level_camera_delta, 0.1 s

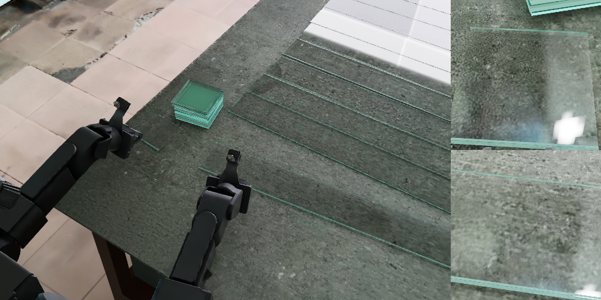R 27 1000 788, 27 54 79, 95 -1 -32, 23. L -231 998 946, 48 55 68, 82 1 -58, 23. Camera 1055, 0 75 67, 100 0 0

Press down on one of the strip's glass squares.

R487500531497495500499 L510500518498501501499
